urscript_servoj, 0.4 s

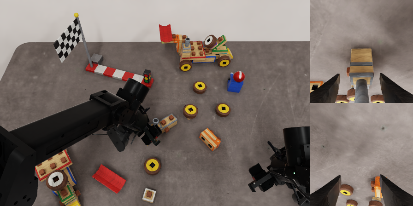R joints 0 57 41 -48 0 151, 238 -308 107, 42 -1 -91, -43 88 -21, 49. L joints -36 119 88 -31 10 -159, 392 -12 59, 26 -42 -87, 85 53 0, 50. Camera 19 -5 714, 58 -3 -81, -4 -100 0
servoj([0.0055, 0.9949, 0.7161, -0.8305, 0.0041, 2.6438]) # right
rq_move(113) # right
servoj([-0.6282, 2.0705, 1.5440, -0.5408, 0.1755, -2.7830]) # left
rq_move(110) # left

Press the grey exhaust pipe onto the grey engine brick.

rq_move(111) # right
servoj([-0.6342, 2.1059, 1.5601, -0.5117, 0.1694, -2.7936]) # left
rq_move(111) # left
